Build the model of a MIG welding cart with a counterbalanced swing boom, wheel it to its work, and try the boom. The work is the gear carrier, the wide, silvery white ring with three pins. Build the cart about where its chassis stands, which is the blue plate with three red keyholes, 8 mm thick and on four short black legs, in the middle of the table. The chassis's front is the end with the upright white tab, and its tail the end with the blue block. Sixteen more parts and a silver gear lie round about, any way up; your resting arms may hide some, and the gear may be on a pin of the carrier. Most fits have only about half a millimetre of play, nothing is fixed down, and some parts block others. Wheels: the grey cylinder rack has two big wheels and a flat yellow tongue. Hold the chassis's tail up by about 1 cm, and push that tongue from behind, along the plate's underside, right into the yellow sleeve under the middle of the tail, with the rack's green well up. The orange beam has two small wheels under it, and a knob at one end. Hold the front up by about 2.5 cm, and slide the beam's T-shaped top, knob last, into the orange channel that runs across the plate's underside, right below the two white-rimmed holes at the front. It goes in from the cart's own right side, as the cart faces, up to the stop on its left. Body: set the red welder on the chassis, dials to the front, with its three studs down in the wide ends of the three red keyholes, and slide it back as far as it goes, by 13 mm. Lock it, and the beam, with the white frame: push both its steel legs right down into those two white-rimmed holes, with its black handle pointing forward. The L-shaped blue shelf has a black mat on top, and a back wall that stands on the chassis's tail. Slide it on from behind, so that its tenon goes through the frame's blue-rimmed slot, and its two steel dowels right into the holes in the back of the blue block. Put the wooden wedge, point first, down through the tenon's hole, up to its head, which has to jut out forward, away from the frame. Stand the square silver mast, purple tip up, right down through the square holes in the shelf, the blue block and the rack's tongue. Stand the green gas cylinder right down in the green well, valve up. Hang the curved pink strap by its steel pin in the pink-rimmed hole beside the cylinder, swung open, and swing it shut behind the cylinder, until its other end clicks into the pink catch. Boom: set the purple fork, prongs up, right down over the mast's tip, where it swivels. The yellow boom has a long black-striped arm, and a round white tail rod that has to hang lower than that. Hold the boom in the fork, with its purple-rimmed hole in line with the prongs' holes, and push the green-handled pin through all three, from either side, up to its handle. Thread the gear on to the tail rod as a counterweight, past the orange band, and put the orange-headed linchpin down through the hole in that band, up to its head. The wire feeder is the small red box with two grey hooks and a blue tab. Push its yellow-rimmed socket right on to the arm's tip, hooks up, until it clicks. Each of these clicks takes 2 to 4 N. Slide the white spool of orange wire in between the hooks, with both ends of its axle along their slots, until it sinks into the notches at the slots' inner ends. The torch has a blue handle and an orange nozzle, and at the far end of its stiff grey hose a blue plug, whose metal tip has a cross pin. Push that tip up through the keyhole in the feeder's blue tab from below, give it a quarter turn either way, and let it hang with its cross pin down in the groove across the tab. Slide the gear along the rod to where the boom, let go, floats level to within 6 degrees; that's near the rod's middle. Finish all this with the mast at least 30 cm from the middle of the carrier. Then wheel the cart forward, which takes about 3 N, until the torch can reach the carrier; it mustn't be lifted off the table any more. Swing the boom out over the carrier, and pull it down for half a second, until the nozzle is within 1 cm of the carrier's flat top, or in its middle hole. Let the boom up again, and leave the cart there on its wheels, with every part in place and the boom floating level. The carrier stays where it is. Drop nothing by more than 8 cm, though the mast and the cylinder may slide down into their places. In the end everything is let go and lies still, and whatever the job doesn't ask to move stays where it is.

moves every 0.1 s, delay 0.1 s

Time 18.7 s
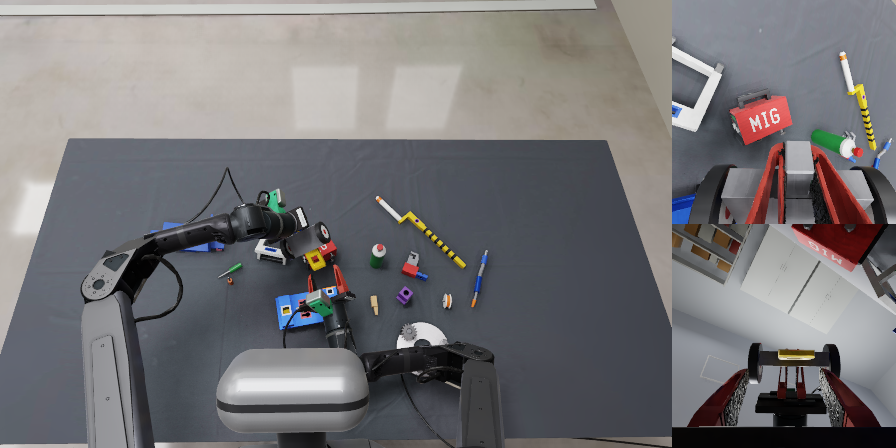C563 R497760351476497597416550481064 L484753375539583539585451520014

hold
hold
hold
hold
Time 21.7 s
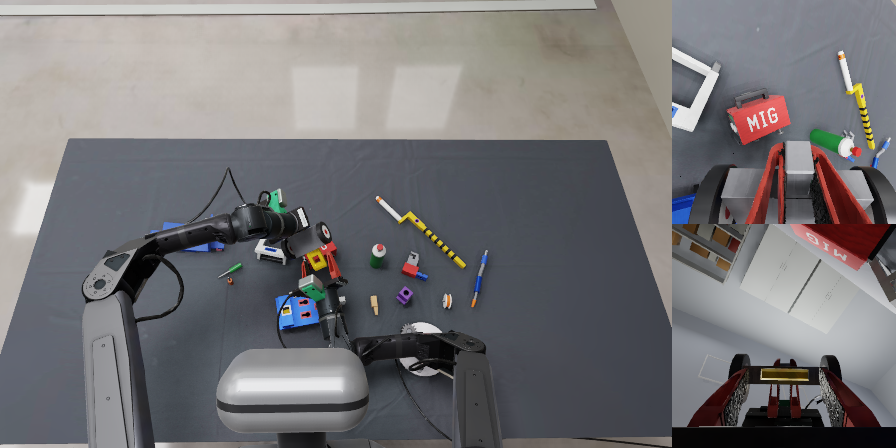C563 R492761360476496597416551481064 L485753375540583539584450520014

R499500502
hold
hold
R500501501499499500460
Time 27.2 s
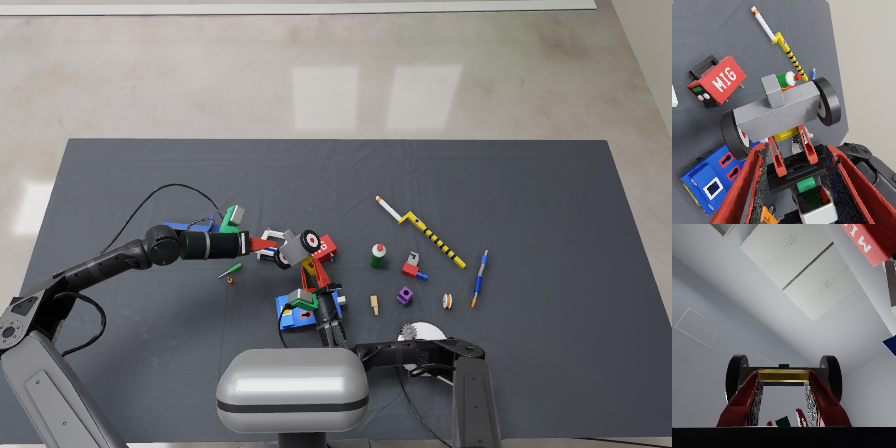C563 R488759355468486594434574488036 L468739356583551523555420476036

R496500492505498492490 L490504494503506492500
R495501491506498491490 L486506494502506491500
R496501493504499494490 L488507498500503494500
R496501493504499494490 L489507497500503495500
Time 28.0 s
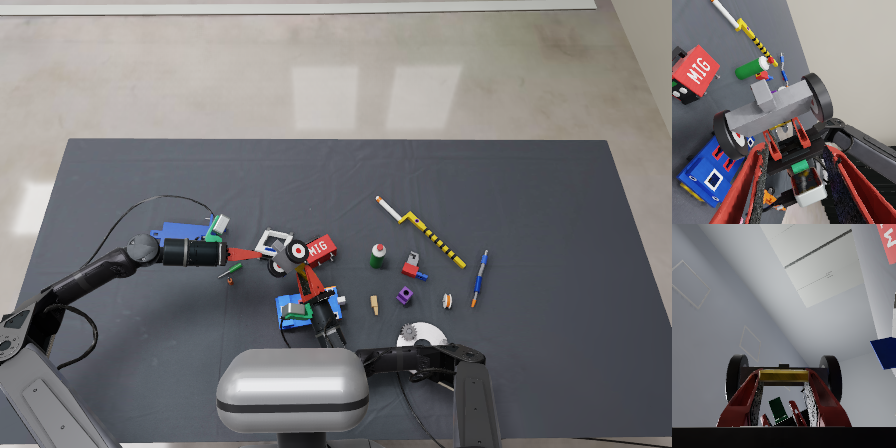C563 R484757351460479589452587499036 L461740351594532510533414462036

R495499492505498492490 L490508493502506493500
R494499490506498491490 L488510493501506492500
R496499492504499494490 L491509495501504495500
R496500492503498495490 L492509494501505495500
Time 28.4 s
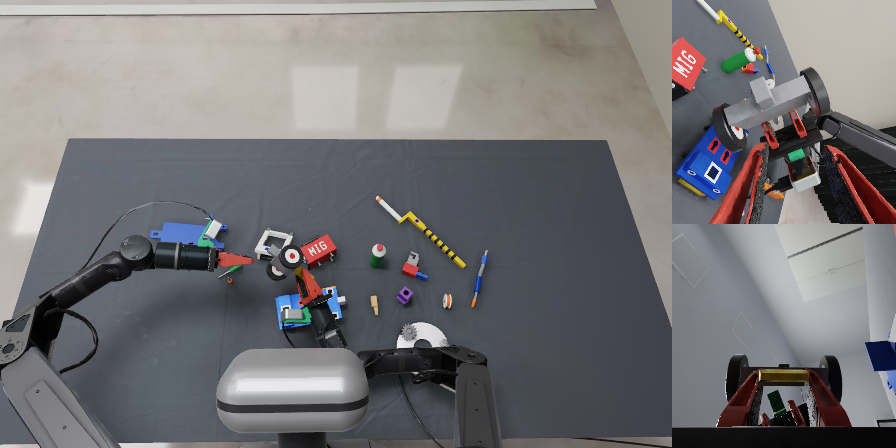C563 R483757349456477587462592505036 L457742348597523503522412457036

R495498491505498493490 L492508492502507493500
R495498490505498492490 L490511492502507493500
R496499492504498494490 L495510493501506494500
R496498492504498494490 L496510493501506494500
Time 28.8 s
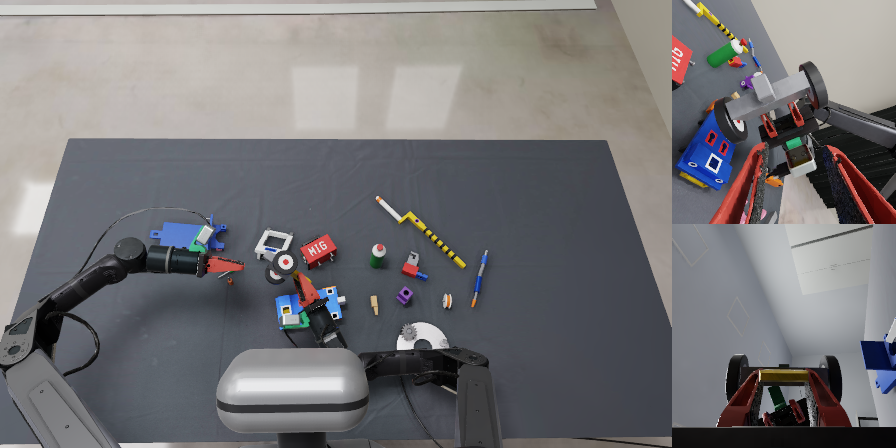C563 R482756347452476584471595511036 L452743345599515496512413453036

R496499491505499493490 L495510493502507493500
R495498490505498492490 L493511492502507493500
R495499492504498494490 L496511494501505494500
R496499493504498494490 L496511493501506494500
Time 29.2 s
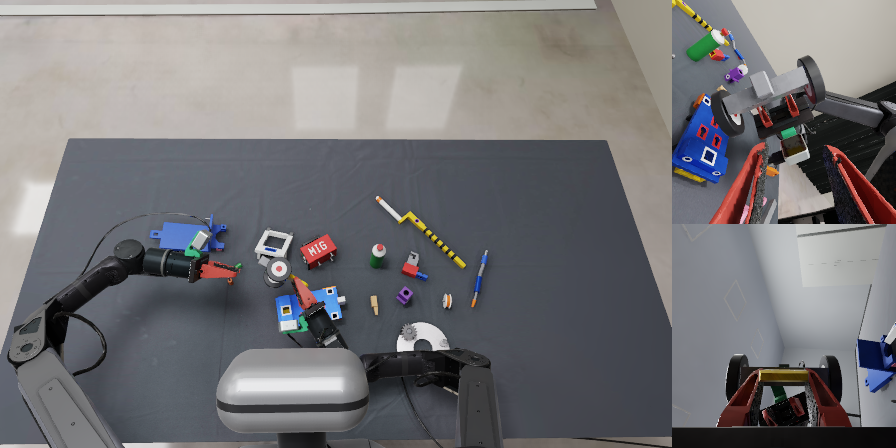C563 R480755344447474581482597519036 L448746341599506486498414449036

R496498492505498493490 L495512492502507493500
R496498491504498493490 L495513493502506493500
R496498492504499494490 L497513494501506494500
R495498491504498493490 L498512494501506495500
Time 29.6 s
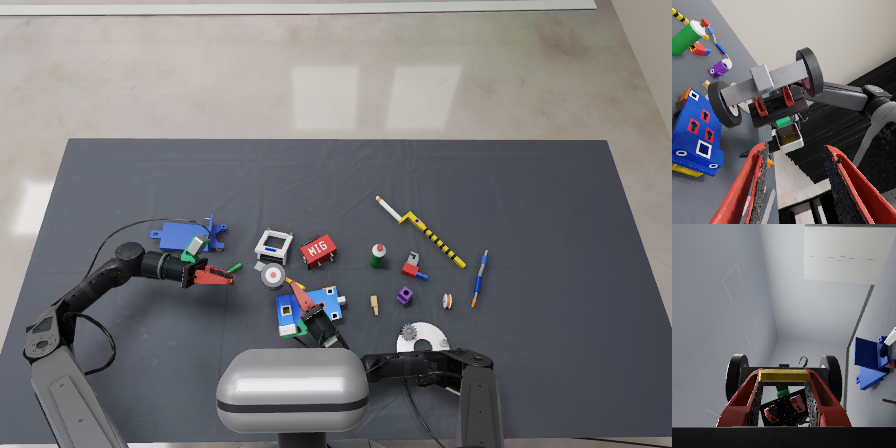C563 R478754342442474578492596526036 L445749338597497478486416447036

R494498490505498492490 L499511495501505495500
R495498491504498493490 L500510495501504495500
R496499493503498494490 L500510496501503497500
R496499493503498494490 L502507498
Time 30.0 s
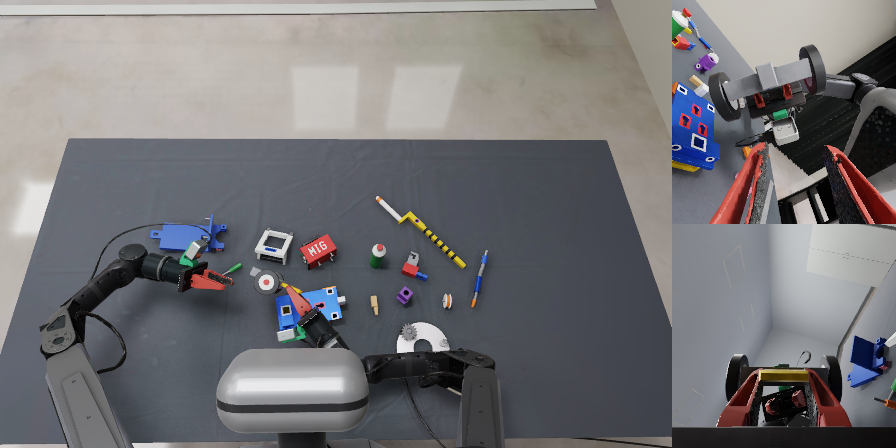C563 R476753339438475574502594534036 L442752336596492472477419446036

R496498493504498494490 L503504500
R495498493504498494490 L503502500
R496498493503499495490 L503502499
R497498494502499496490 L503502499
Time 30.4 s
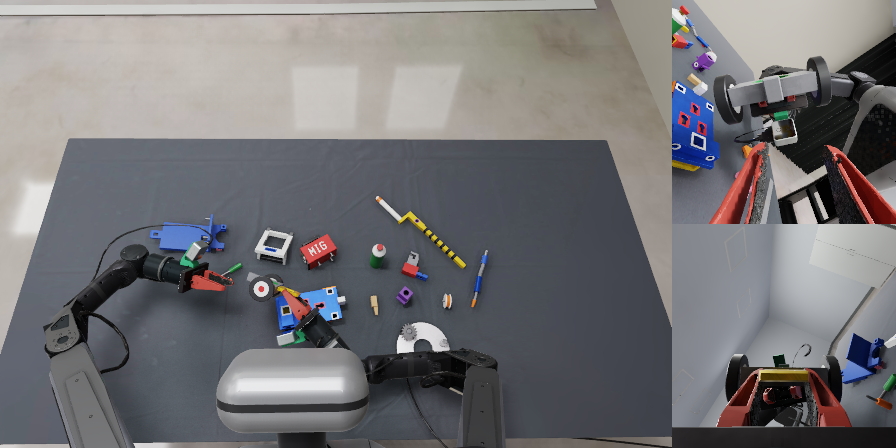C563 R475753337434476571511591541036 L442752336595491471476419447036

R497498494502499497490 L502503500
R497498495502499496490 L502502500
R496498495502499496490 L502501500
R497498495501498497490
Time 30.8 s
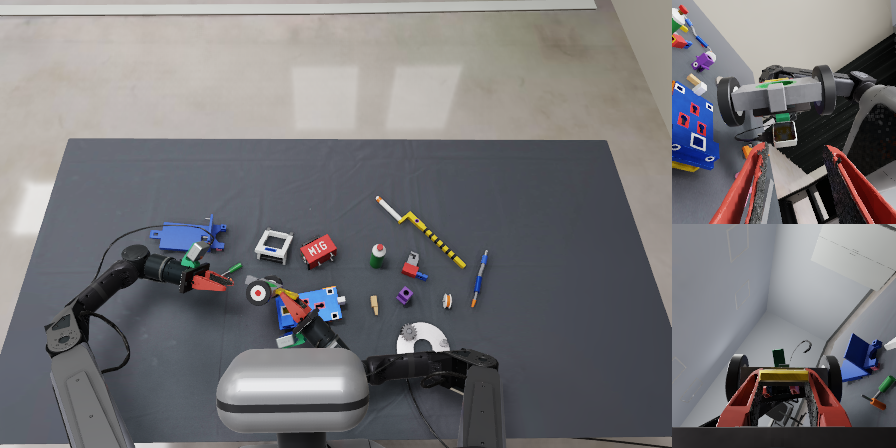C563 R474753335432477570516588545036 L443753336595491471476419447036

R497498495501498498490
R498499496501499498490
R498499496501499498490
R497499496500499498490
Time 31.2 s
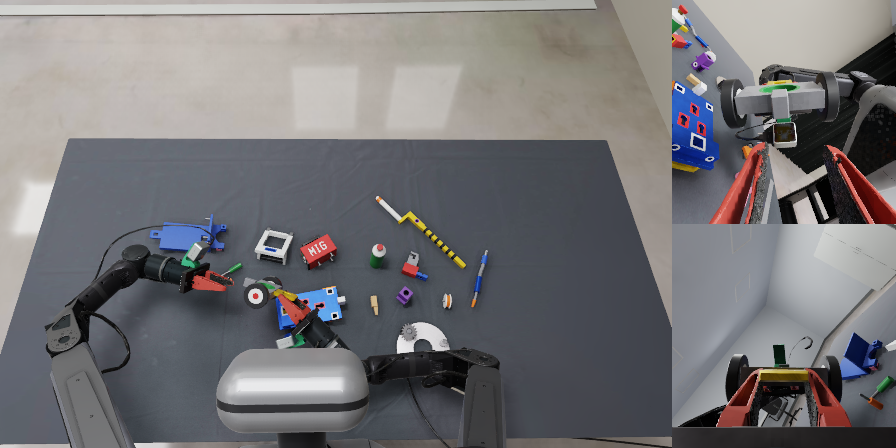C563 R473752334430478568519586548036 L443753336595491471476419447036

R498498496500499498490
R498498497
R498498497500499499490
R498499496501499498490
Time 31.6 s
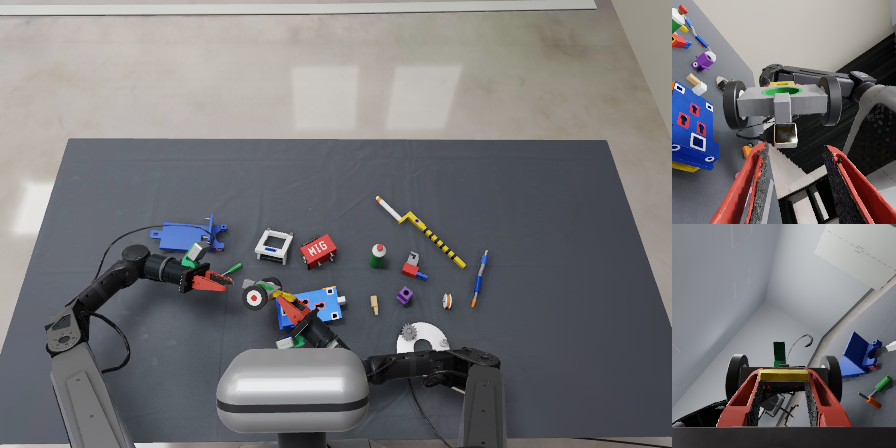C563 R473752334429479567522584549036 L443753336595491471476419447036

R498499495
R498499496501499499490
R497499496501499498490
R497499496501499498490
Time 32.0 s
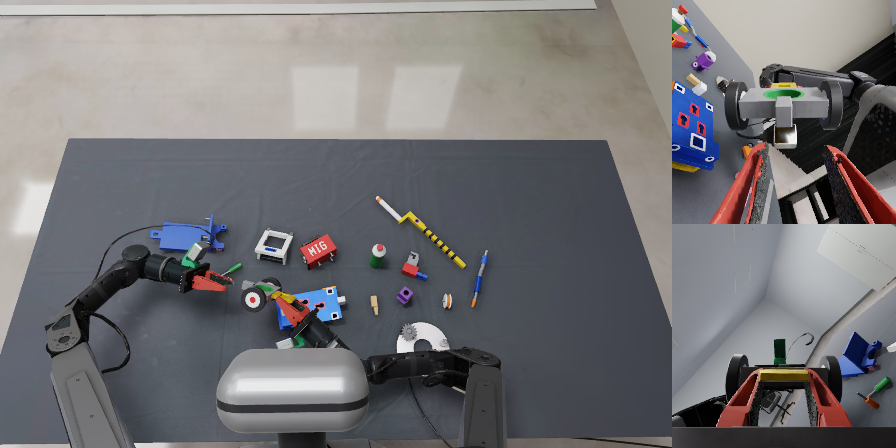C563 R472752333428479566524582552036 L443753336595491471476419447036

R498499496500499498490
R499499496
R499499497
R499499498
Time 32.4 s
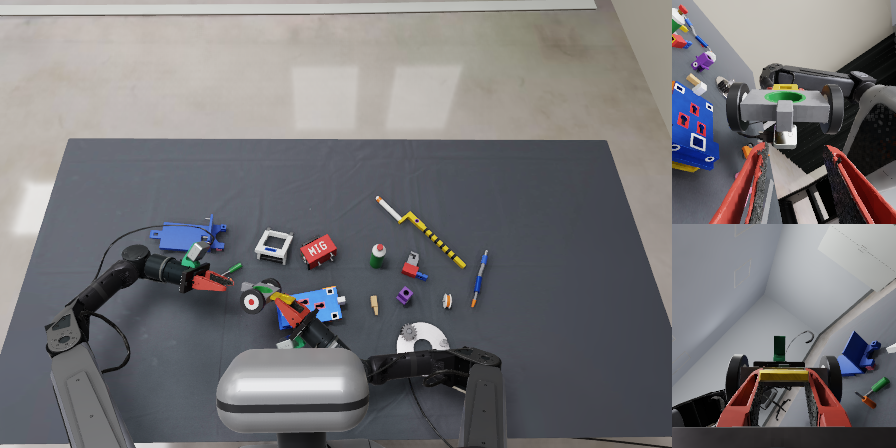C563 R472751332427480565526581553036 L443753336595491471476419447036

R499499498
R499499498
hold
hold
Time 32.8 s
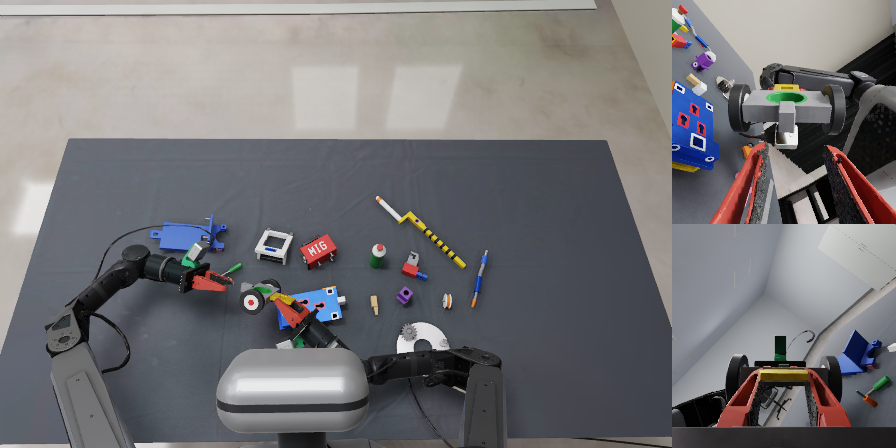C563 R472751332427480565525581553036 L443753336595491471476419447036

hold
L505500500
L509500500
L511500500
L512499499
L511499500500501500500
L508499500
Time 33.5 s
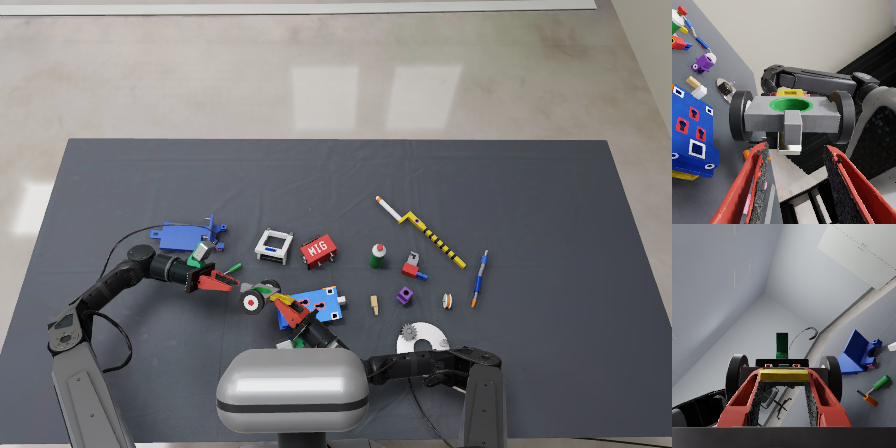C563 R472751332427480565525581553036 L447753336595491471476419446036

L507499500
L507499499
L506499498
L506499498
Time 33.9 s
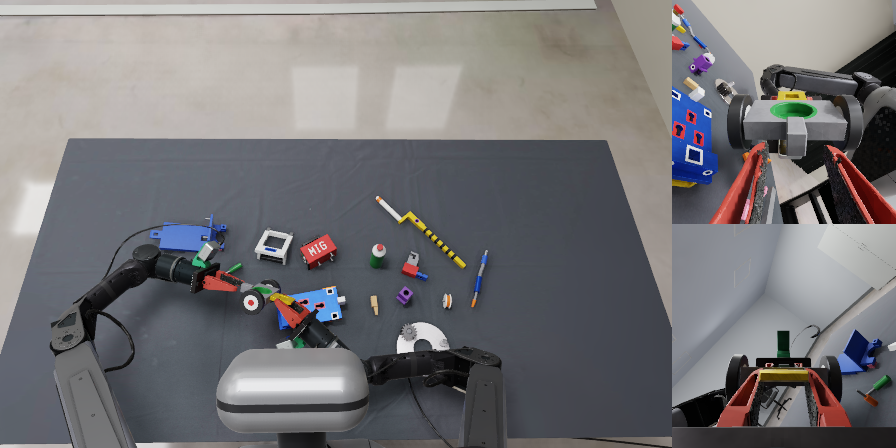C563 R472751332427480565525581553036 L450753336595491470475419446036

L504499499
L503499499
L503499499
L503499499
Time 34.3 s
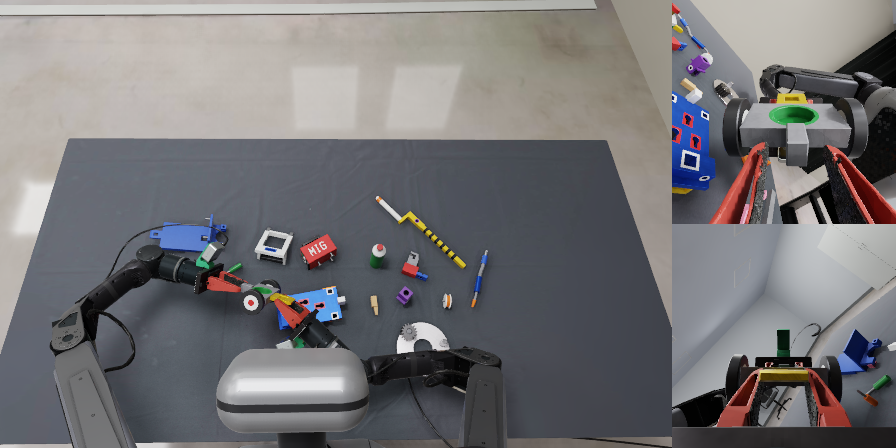C563 R472751332427481565525581553036 L452752335595491470475420446036

L502500499
L502500499
L502500499
hold
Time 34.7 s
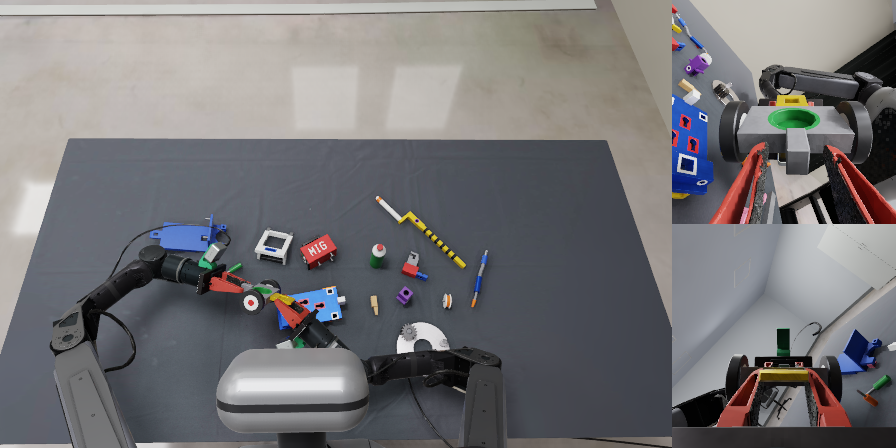C563 R472751332427481565525581553036 L453752335595491470475420446036

L501500499
L502500500
L502500499
hold
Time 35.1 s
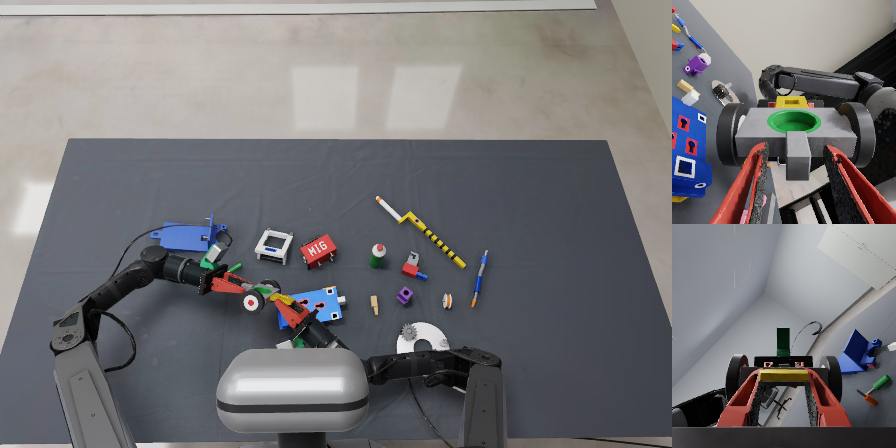C563 R472751332427481565525581553036 L454752335595491470475420446036

L500500499
L500500500
L501500500
L502500499
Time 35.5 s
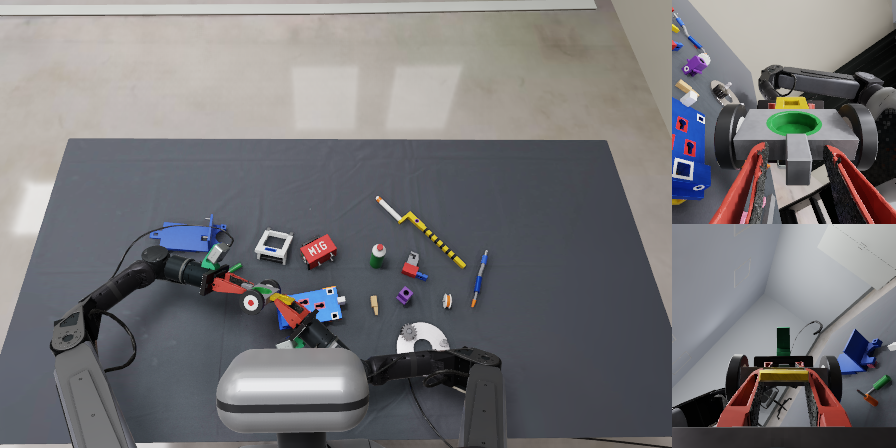C563 R472751332427481565525581553036 L455752334595491469475420446036

hold
hold
hold
L499500500499500500463
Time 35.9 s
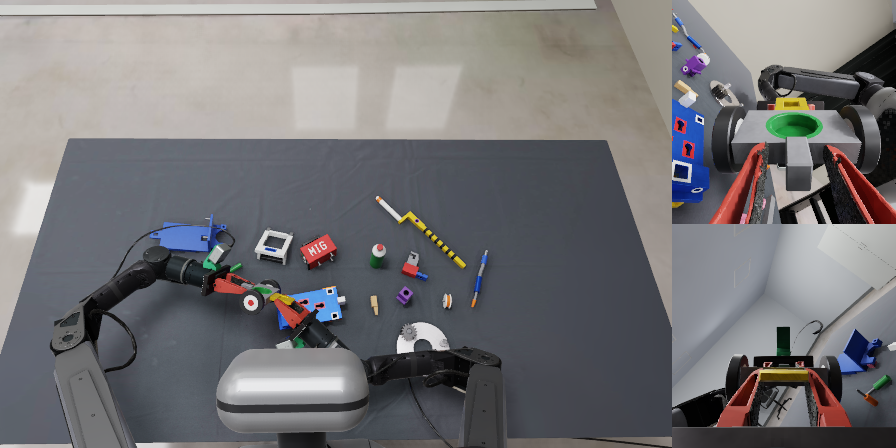C563 R472751332427481565525581553036 L456752334595491469474420446036

L499500500499500500463
L499500501499500500477
L499500501500500500487
L500500500500500500486
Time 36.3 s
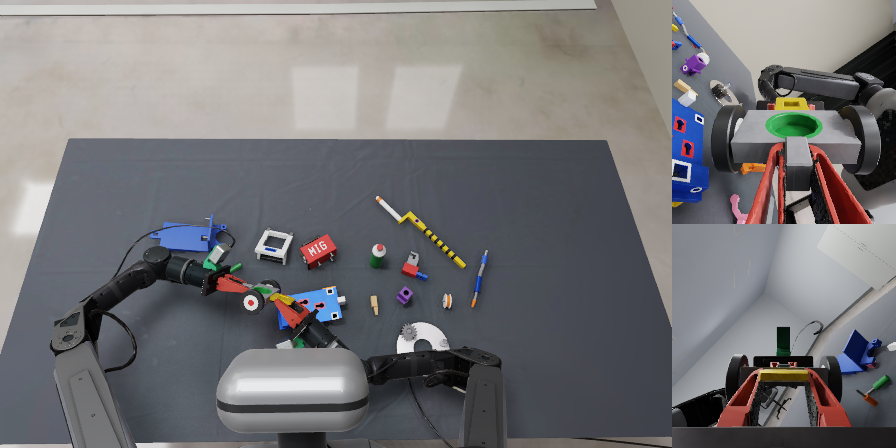C563 R472751332427481565525581553036 L456752334595490469475419447014

L500500500500500500486
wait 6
R500500500500500500524
R500500500500500500524
R500501500500500500521
R501504501499501499505 L500497501
R501504502 L500496501
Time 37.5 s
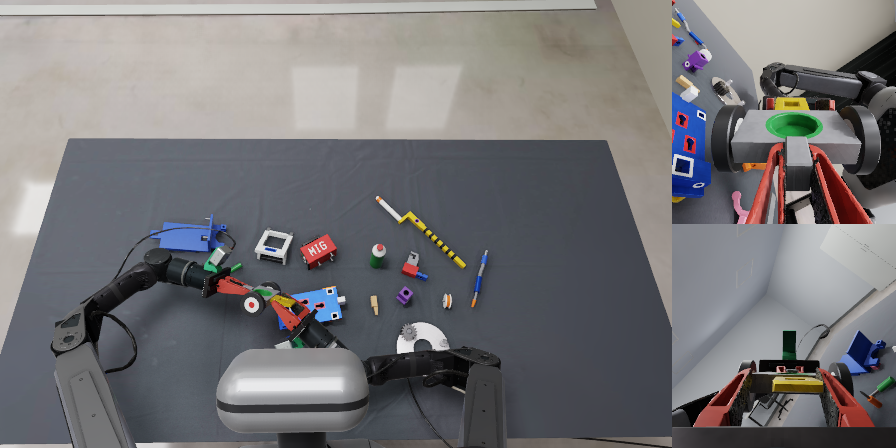C563 R471750331427479565525581554058 L456754333595491469475419447014

R501503501 L500496501
R501502501 L500497501
R501502500 L500498501
hold
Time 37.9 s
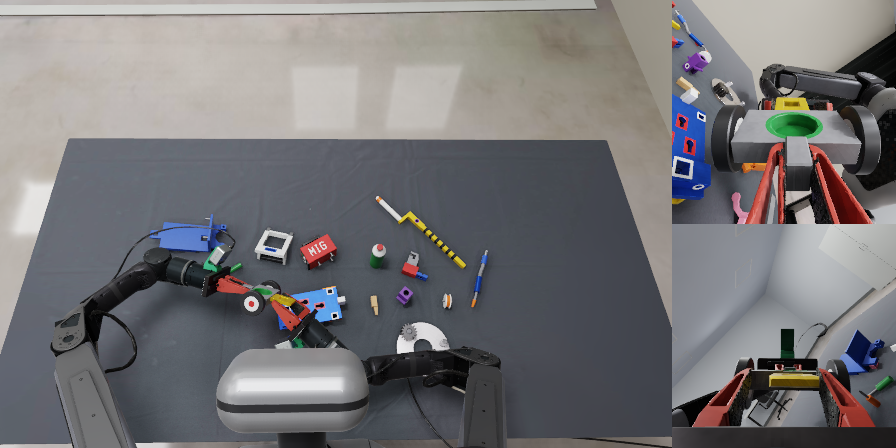C563 R471751331427480565525581553059 L456753334595491470475419447014

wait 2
R504501497
R509502493
R511504490
R512505490 L499503499502499500490
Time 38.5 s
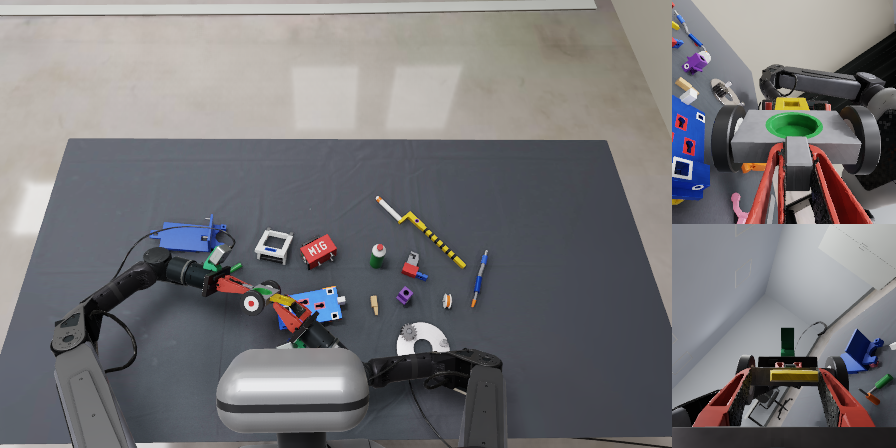C563 R473751330427480565525581553059 L456753334595491470475419447014

R512505490499500500500 L498506499504498500490
R513505490498500500500 L496508499505497501490
R512505490 L496509497504498501490
R508505494495502499511 L495512496507497502490
